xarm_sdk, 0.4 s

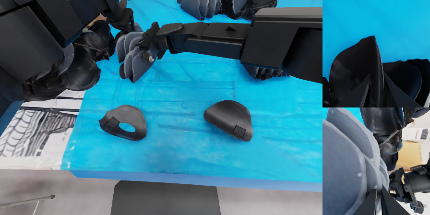R 687 109 110, 38 84 -40, 15 37 92, 5. L 809 153 85, 32 -37 -87, -51 -84 17, 20. Base. Camera 217 25 451, 50 0 -86, 0 -100 0
right.set_servo_cartesian([686.9, 109.3, 109.7, 113.3, 0.8, 156.1])
right.set_gripper_position(46)
left.set_servo_cartesian([809.1, 153.4, 84.7, 169.2, -27.3, -26.5])
left.set_gripper_position(166)
base.move(0.0, 0.0, 0.0)

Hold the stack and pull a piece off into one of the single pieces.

right.set_servo_cartesian([682.0, 110.4, 102.9, 114.5, 0.3, 156.8])
right.set_gripper_position(54)
left.set_servo_cartesian([809.4, 154.1, 83.7, 169.2, -27.3, -26.1])
left.set_gripper_position(0)
